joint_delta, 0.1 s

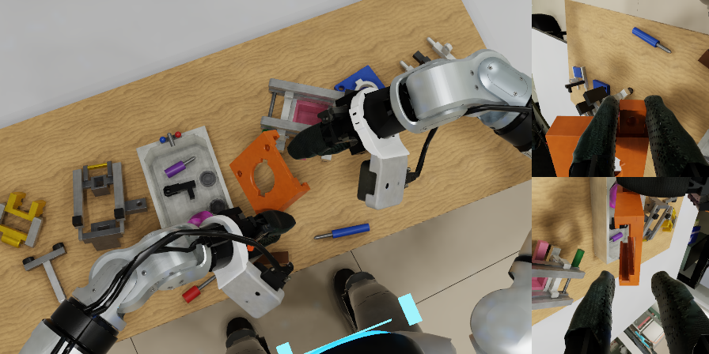R joints -69 -67 42 -2 7 -43 65, 275 -52 243, 18 64 -74, -1 76 65, 28. L joints -93 75 -86 -25 -6 -26 -38, 216 8 172, 6 -74 -67, -9 67 -74, 18. Camera 85 78 951, 24 -10 -97, -38 -92 0

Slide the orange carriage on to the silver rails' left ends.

R506532476508479479512499 L496504505496497506503482
